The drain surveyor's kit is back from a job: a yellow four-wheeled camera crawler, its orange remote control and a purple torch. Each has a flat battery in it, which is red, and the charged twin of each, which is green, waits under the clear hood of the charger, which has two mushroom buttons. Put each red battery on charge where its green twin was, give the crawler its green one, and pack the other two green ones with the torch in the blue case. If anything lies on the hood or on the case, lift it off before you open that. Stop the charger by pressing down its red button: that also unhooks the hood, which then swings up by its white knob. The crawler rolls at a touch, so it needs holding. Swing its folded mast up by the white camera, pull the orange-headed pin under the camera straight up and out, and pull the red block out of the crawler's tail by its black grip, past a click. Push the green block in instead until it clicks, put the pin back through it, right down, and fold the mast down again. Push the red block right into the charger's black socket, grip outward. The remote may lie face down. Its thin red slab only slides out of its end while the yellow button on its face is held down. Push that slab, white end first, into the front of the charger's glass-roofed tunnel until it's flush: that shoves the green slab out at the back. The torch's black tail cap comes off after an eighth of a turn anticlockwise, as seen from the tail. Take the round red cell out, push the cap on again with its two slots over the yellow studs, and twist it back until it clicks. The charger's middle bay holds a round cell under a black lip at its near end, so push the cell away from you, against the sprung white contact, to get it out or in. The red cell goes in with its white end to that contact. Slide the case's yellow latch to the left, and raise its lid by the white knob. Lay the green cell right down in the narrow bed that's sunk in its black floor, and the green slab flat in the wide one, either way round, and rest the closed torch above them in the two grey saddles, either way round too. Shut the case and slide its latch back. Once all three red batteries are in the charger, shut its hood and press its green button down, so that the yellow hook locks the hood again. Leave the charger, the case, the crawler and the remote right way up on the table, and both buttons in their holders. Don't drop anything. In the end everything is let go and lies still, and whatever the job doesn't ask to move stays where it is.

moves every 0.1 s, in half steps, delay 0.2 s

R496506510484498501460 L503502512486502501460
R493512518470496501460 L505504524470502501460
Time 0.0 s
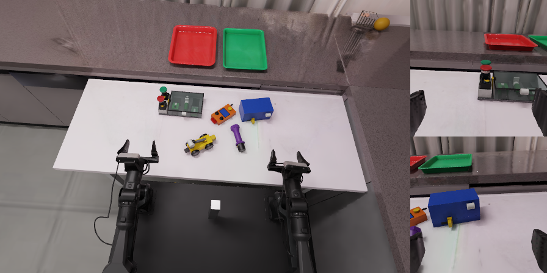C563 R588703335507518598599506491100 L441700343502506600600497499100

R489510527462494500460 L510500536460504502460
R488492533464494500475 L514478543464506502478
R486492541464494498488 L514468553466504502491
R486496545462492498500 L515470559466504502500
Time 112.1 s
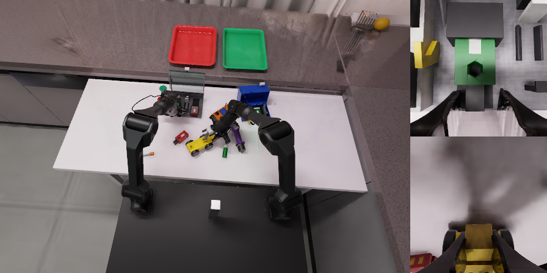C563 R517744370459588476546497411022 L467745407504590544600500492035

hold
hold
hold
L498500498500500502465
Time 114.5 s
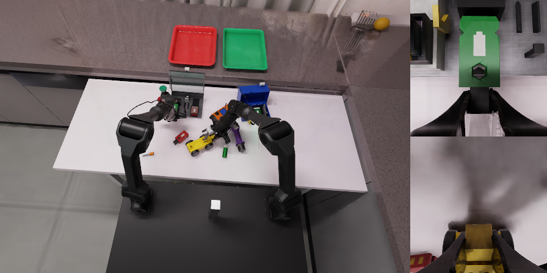C563 R517744370459588476546497411022 L464739398503589546600501490016

L490460412494526502490
L488472414494528500490
L488474414494528500490
L490474414494530500490
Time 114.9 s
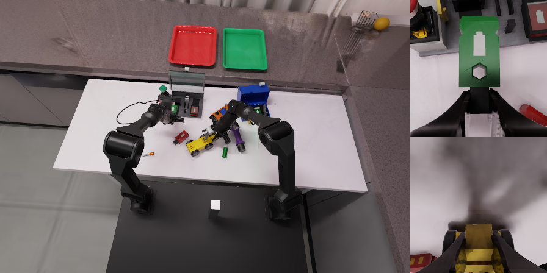C563 R517744370459588476546497411022 L463728386509588546597502478016

L492476416494528500490
L492478416494530500490
L494480414492530500490
L494484414492530498490
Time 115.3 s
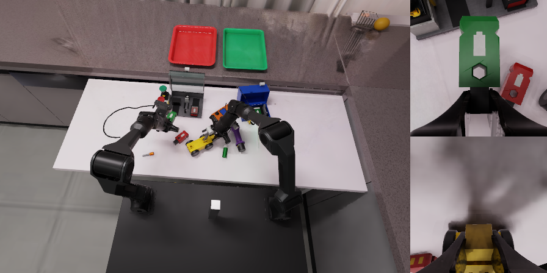C563 R517744370459588476546497411022 L461721373516588544592503462016

L498494412490534498490
L502504408490538498490
L507510432488528499490
L513536441488530497490
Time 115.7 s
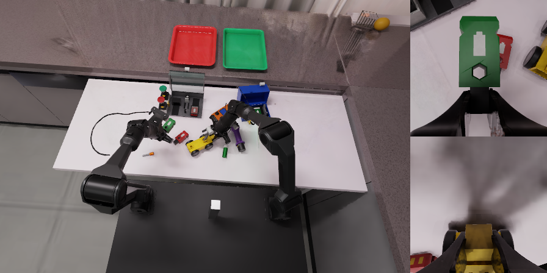C563 R517744370459588476546497411022 L459715360522588542584505445016

L517560445488534497490
L524580449488540497490
L526588457488540497490
L523572471490528494490
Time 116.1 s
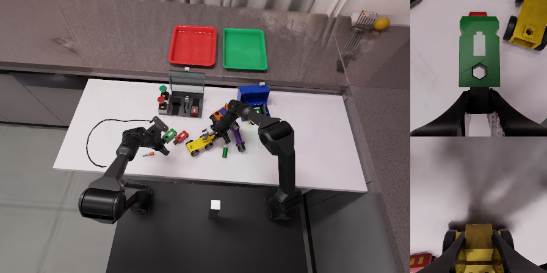C563 R517744370459588476546497411022 L459718351527589537573505432016

L523574473488526495490
L523574471486524495490
L523574469486524495490
L521556473486516495490
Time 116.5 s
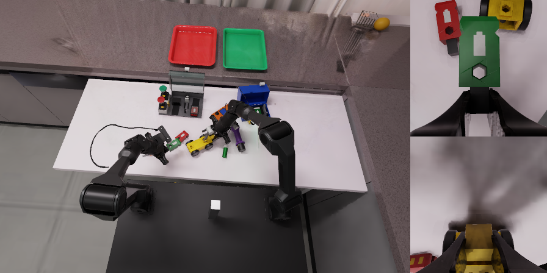C563 R517744370459588476546497411022 L462728346534589531555507417016

L519550477486508493490
L519548479484502493490
L519548479484502493490
L519544479482500493490
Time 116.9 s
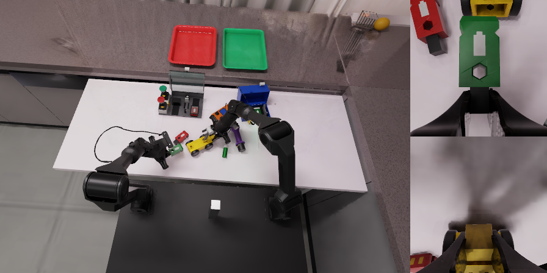C563 R517744370459588476546497411022 L463735345536589528548508412016

L519536477482500493490
L523530479482500491490
L527526481482500491490
L531524481482500491490
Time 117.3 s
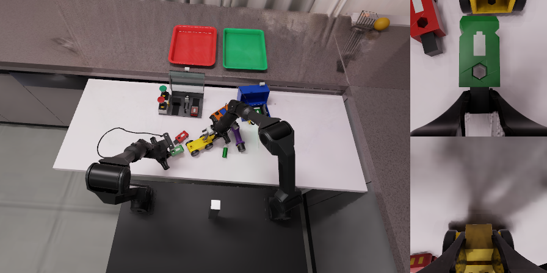C563 R517744370459588476546497411022 L463740346536589528547509412016

L531520483484500491490
L525518483484500493490
L521516483484498493490
L517516483484498493490
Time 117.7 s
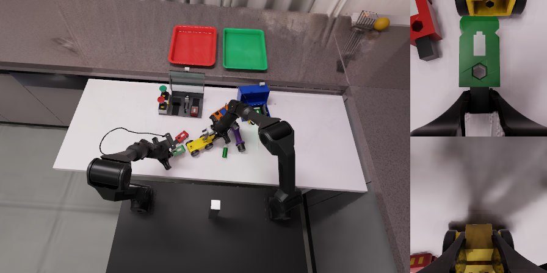C563 R517744370459588476546497411022 L465741346536589527547508412016

L517514483484498493490
L517514483484498491490
L517514483484498491490
L515510483486500493490
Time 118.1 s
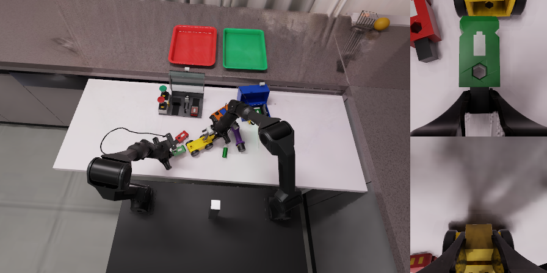C563 R517744370459588476546497411022 L466741346536589527547508412016

L511504487490502494490
L510502492494502496490
L506502494
L502502496
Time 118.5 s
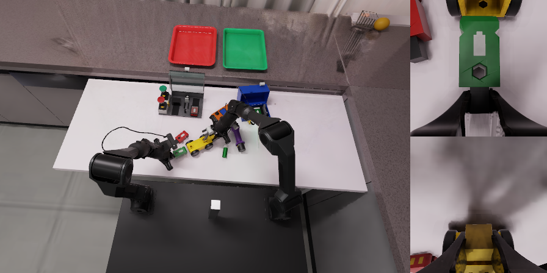C563 R517744370459588476546497411022 L467743345538590523548502412016

hold
hold
L506500502
L510500504502500498490
L510498506
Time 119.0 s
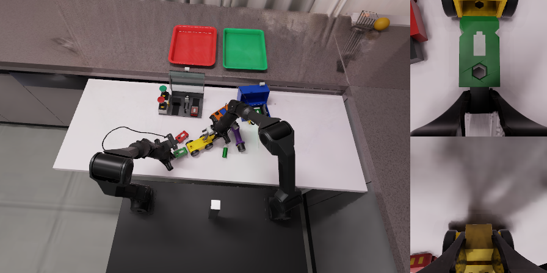C563 R517744370459588476546497411022 L468743344539590521547501412016

L504498506
L500500504
L498500504
L498500504
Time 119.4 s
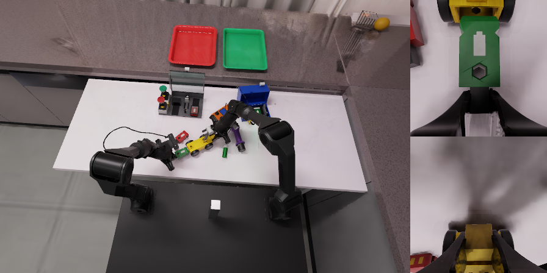C563 R517744370459588476546497411022 L469743344540589521548499412016

L502500508
L508500510
L511500512
L511500512
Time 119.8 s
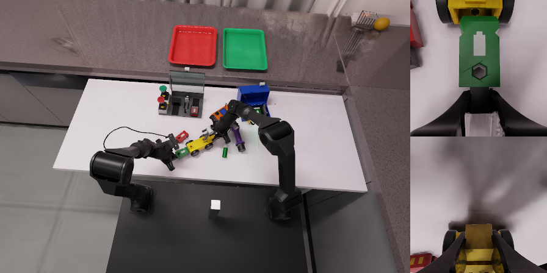C563 R517744370459588476546497411022 L470743344540589521547500412016

L511500514
L515498515
L517496515
R494500498 L515494515
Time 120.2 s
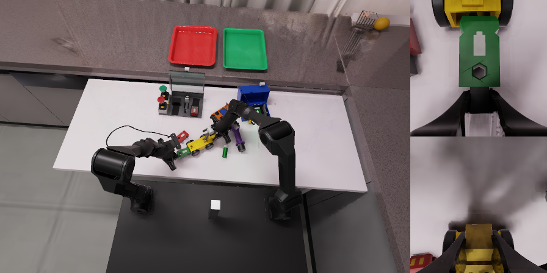C563 R518744370459588476545497411022 L472743345539590520545500411016

R492500496 L517494517
R490502494 L519494517
R486502495 L500500500500500500490
R484502493 L500500500
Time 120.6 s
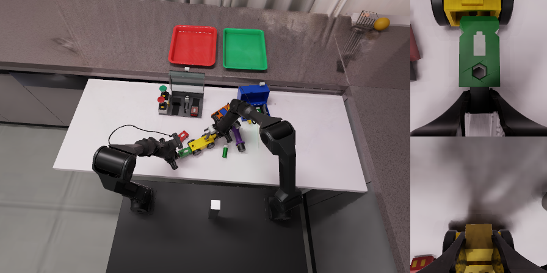C563 R520744371459588477545497411022 L473744346539590520546500411016

R482502491
R482502493
R484502493
R484502493
R484502493 L494496500
R484502493 L488494499502498498490
R486502493 L484492499
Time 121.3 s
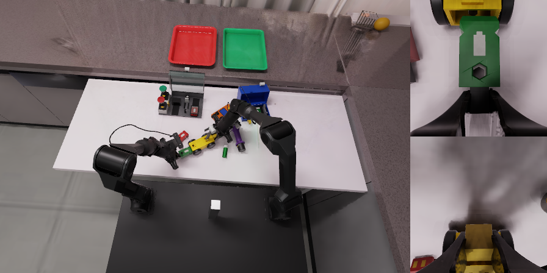C563 R520744371460589477545497411022 L473744346539590520546500411016

R490502494 L490490500
L492488502
L490486502506500498490
L486486501506498498490
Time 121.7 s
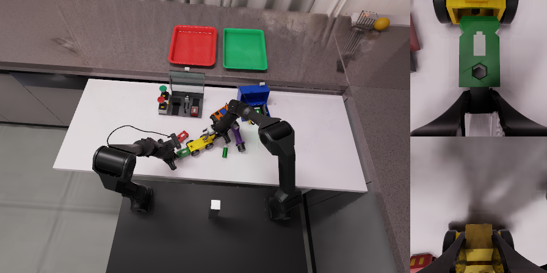C563 R518744370459588477546497411022 L471745345539590519547499412016

R504500502 L488488499506500498490
R506500504 L494490498
R510500504 L498494494
R510500506 L498496494
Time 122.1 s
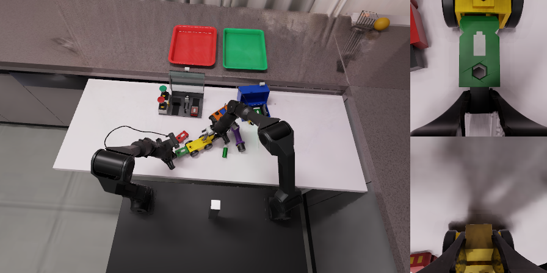C563 R516744369459588476546497411022 L469743346539589522548500412016

R508500504 L498496494
R506500502 L498498494
R506500502 L498498496
R506500502 L500500496
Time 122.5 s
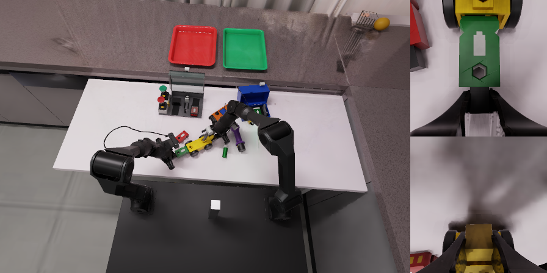C563 R516744369459588476546498411022 L469743346539589522548501412016

R506500502
R504500502
hold
hold
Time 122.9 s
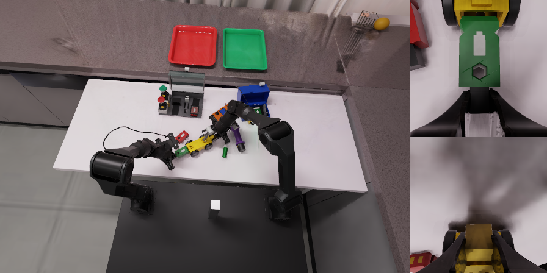C563 R517744370459588476546498411022 L469743345540589522548501412016

hold
hold
L502502500
L504502502
L504502502
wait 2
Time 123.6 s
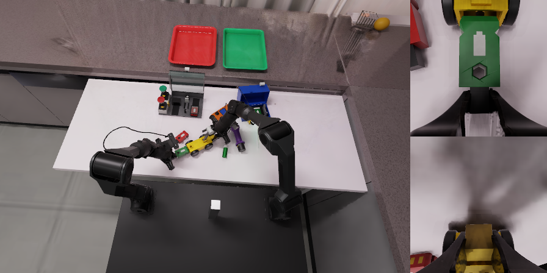C563 R517744370459588476546497411022 L469742345540589522548501412016

hold
hold
hold
L502502504
L504502506
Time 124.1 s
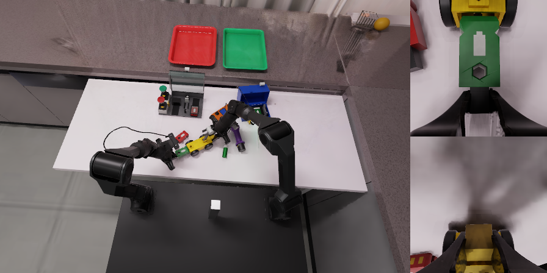C563 R517744370459588476545497411022 L470742345540589522547501412016

L506500508
L507500512
L511498516
L515496517
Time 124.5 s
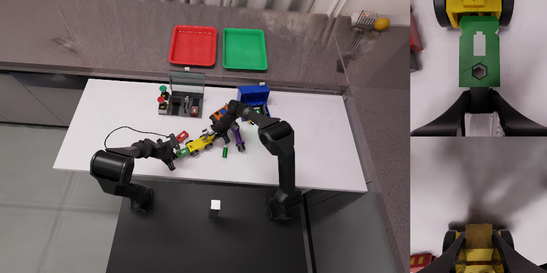C563 R517744370459588476545497411022 L470743345540589521546500411016

L517496519
R496500498 L513494517
R492500496 L515494517
R492500496 L519492519
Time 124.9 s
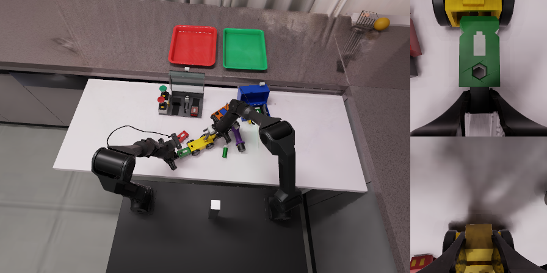C563 R519744371459588477545497411022 L472744345539590521546500411016

R492500496 L523492521
R490500494 L523490523
R486500493 L523488523
R484500491 L525488525
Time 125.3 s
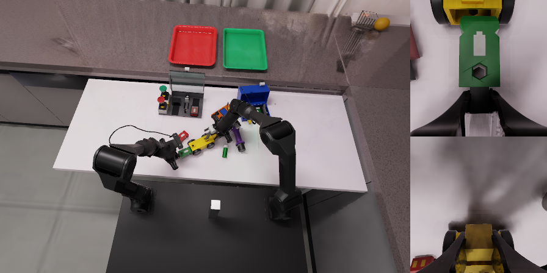C563 R520744371459588477545497411022 L473744346538590520547500412016

R480500491 L500500500500500500490
R477500489 L500500500
R477502489
R480502491 L504496504
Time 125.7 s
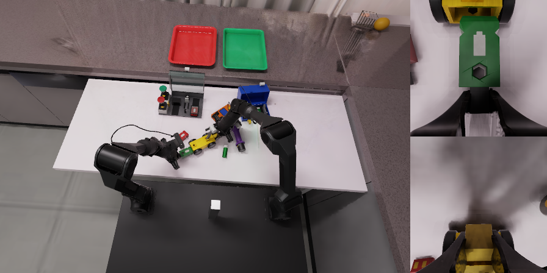C563 R521744372460589477545498411022 L474745346538590520547500412016

R484502491 L504494506
R484500491 L504494506
R484502491 L506494508
R484502493 L498490506
R484502493 L492488506504498496490
R484500493 L492488506
R490500494 L492484506506500496490
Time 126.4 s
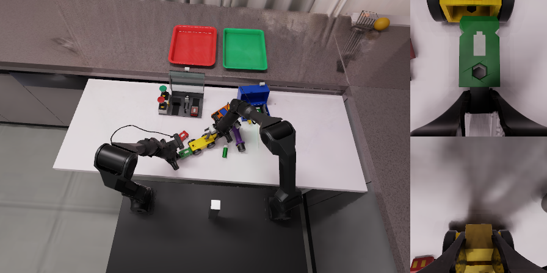C563 R520744371460589477545498411022 L473745345538591519547499412016

R496500498 L494482508506500496490
L496482508506498494490
L494480508506500494490
L492480506506500496490
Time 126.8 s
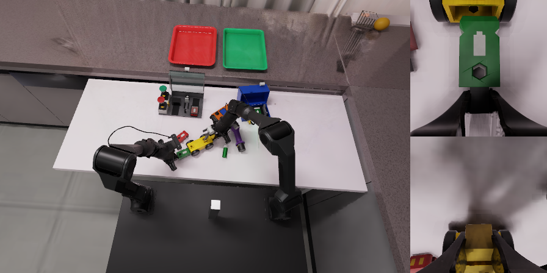C563 R518744370459588477546498411022 L471745345538590520547500412016

R504500502 L494482504504500496490
R504500502 L498488502
R506500504 L500492502
R508500506 L500494502
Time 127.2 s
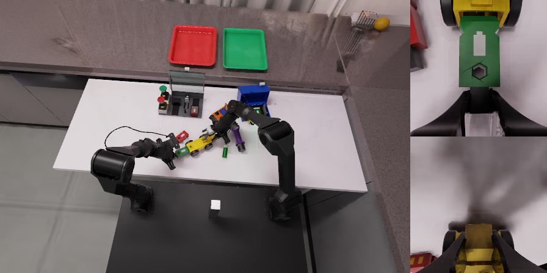C563 R517744370459588476546497411022 L470743345539589522548501412016

R508500504 L500494502
R506500504 L500494502
R506500502 L500494502
R506500502 L500496502
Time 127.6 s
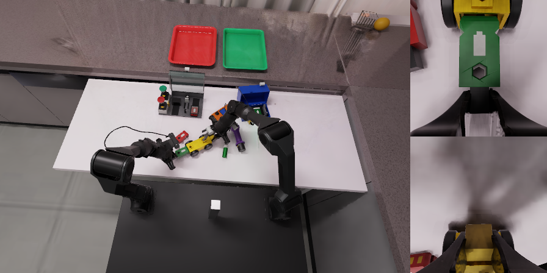C563 R516744369459588476546497411022 L470743345540589522548500412016

R504500502 L500496502
R504500502
hold
hold
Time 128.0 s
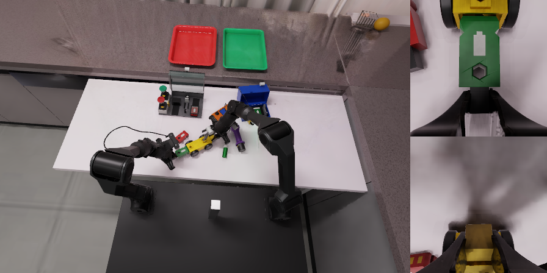C563 R517744370459588476546497411022 L470743345540589522547500412016

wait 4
L504502500
L506502502500500498490
L506504502
L508504502500500496490
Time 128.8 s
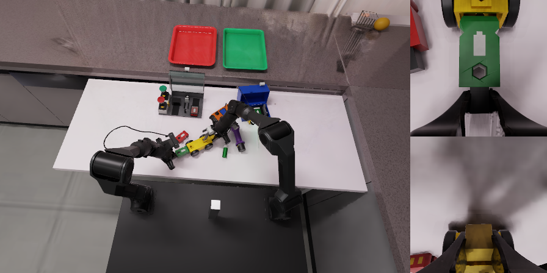C563 R517744370459588476546497411022 L470742346540589522547501412016

L508506502
L508506502500502496490
L510506502
L510506500500500496490
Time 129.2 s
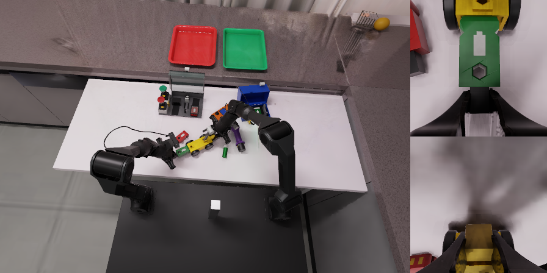C563 R517744370459588476546497411022 L470742346541588523548500412016

L508506500
R496500498 L506506498
R496500498 L506504498
R496500498 L506504498
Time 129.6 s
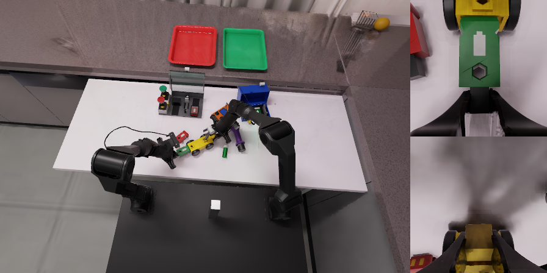C563 R518744370459588476545497411022 L471743347543587523547500412016

R496500498 L504504496
L504502498
hold
hold
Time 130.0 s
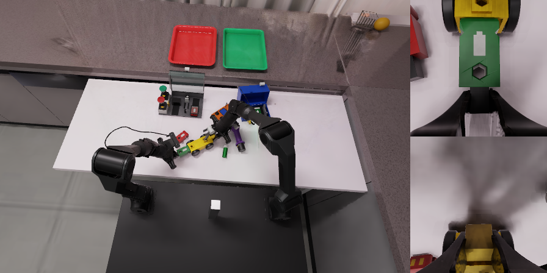C563 R518744370459588476546497411022 L472743347543587523547500412016

hold
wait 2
L504500502498500502490
L508500506
L508498508
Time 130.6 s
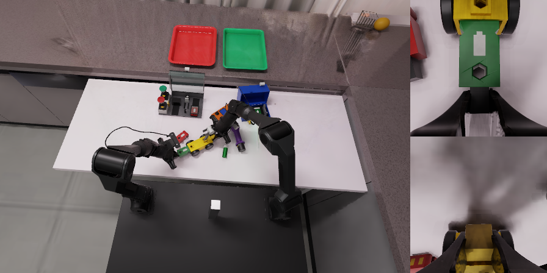C563 R518744370459588476546497411022 L472743346543587523547500412016

L508498510500502506490
L509498512500502508490
L506498510500500506490
L506500510
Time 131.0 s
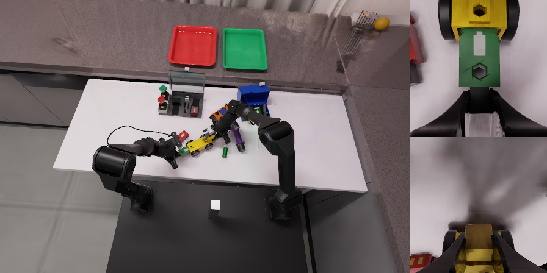C563 R517744370459588476546497411022 L474743347542588522548499412016

L509500512
L511500514
L511500514
L507500512
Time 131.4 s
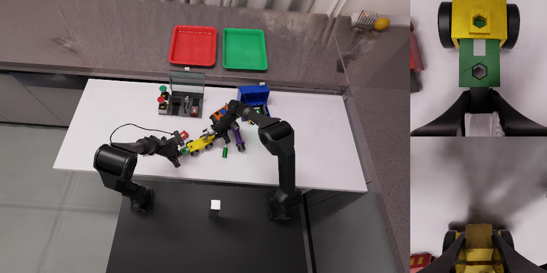C563 R517744370459588476546497411022 L476743348541589521548498412016

L507500512
L509500512504502504490
L511500514504502504490
L511498514504502504490
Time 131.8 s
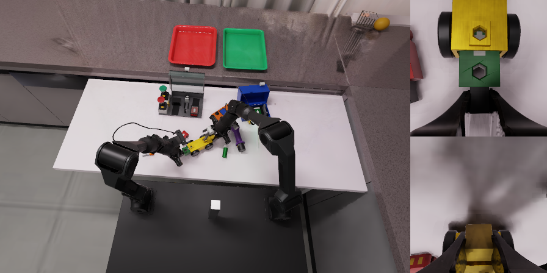C563 R517744370459588476546497411022 L478743349541589521548498413016

L505500512
L505500512
L509498512
L511498514
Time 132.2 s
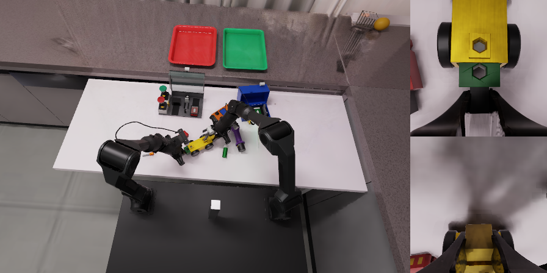C563 R517744370459588476546497411022 L480743350541589521548499412016

L513498513
L509498512
L509498514
L509498514
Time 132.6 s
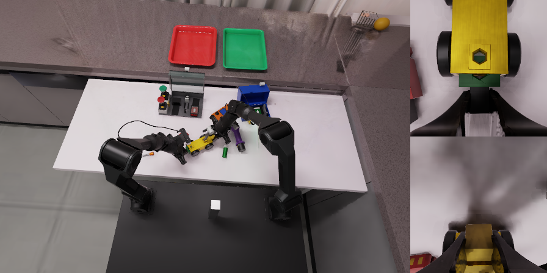C563 R517744370459588476546497411022 L482743351541589521548499413016

L513498515
L513498515
L509498512
L502498510
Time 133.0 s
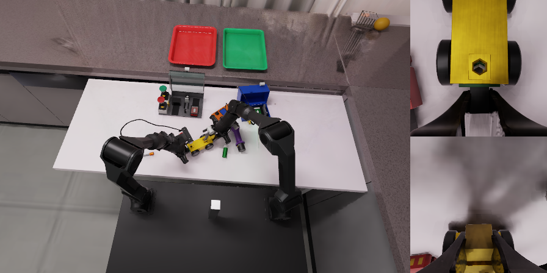C563 R518744370459588476546497411022 L484743352541589521548499412016

L500498508
L500498508
L500498508
L500498508
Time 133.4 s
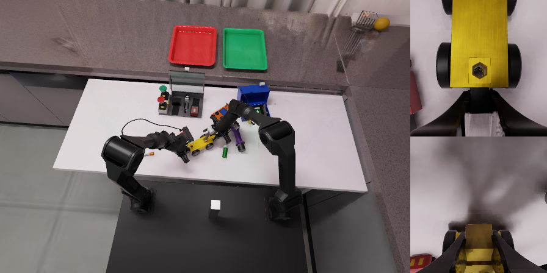C563 R518744370459588476546497411022 L485743353541589521548499412016

L500498508
L500498508
L500498506
L500498506
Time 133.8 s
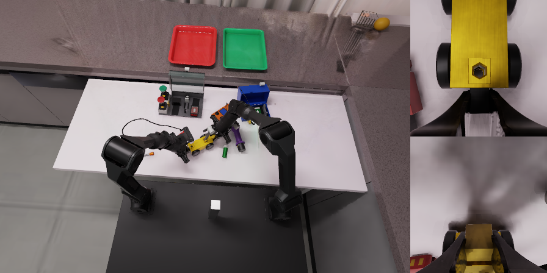C563 R518744370459588476546497411022 L485743353540589521548499412016

L500498506502500500521
L500498506502500500521
L498498506502500500516
L498496506
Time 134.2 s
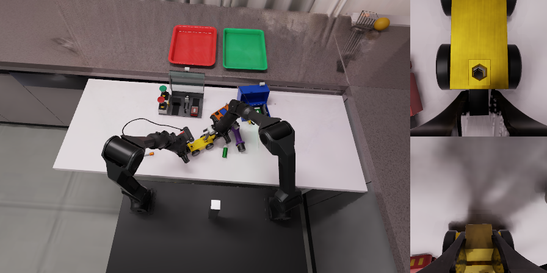C563 R518744370459588476545497411022 L485743353540589521547499412027

L498496506
L498496504
L498496504
L498498504
L500498504
L488470499
L474444493502500502500
